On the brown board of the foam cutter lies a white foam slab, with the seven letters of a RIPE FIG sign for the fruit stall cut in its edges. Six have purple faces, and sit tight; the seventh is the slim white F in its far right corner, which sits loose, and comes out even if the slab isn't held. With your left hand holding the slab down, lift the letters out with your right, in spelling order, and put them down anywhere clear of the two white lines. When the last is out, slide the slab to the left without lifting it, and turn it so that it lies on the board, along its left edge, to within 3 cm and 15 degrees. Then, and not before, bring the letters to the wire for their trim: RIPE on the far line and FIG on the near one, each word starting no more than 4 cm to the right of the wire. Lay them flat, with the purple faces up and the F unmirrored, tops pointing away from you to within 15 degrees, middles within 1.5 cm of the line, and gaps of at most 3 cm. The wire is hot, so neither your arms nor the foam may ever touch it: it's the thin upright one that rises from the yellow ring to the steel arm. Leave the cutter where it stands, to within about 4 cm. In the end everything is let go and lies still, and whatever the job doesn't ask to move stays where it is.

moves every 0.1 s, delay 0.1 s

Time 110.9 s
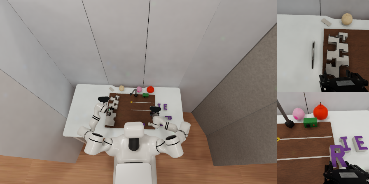C562 R541848376507584554599499489042e583770310 L431840381499594535600500503061e406774307

R467503517e472508513
R467503517500498501490e471507512
R466504516
R466504517500498501490
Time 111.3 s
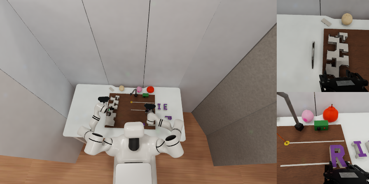C562 R529850383506584554600499490042e572772316 L431840381499594535600500503061e406774307

R465504517
R465503517500497501490
R465503517500497500490
R467503517
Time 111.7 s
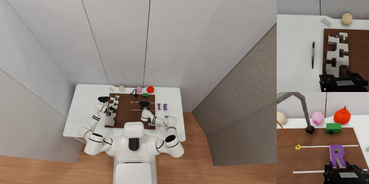C562 R517851390505584555600499493042e560771321 L431840381499594535600500503061e406774307

R465503516500497501490e468488516
R466503515500497501490e470486515
R479500511
R481501507
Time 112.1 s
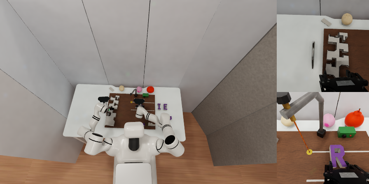C562 R505852397503584555600500495042e548767326 L431840381499594535600500503061e406774307

R482503508499499500490
R480502508
R484501506
R488504503e488491504
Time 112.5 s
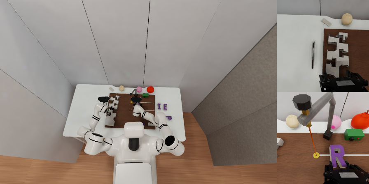C562 R500853400503584554600499495042e540764327 L431840381499594535600500503061e406774307

R491507501e490492504
R493505503501499501490
R494506502
R495507501
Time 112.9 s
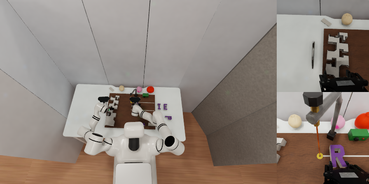C562 R497855401502584555600500496042e535762328 L431840381499594535600500503061e406774307

R494507500
R494504501
R495500501500499500514
R496500499499499500508
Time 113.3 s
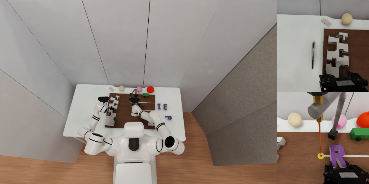C562 R496857402503583555600500496042e532760328 L431840381499594535600500503061e406774307

R498501499
R498501500
R498501499
hold
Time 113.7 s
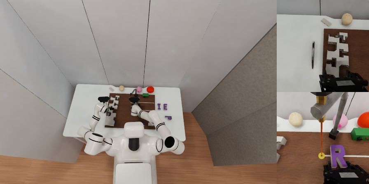C562 R495857402502584554600499497050e530759328 L431840381499594535600500503061e406774307

hold
hold
hold
hold
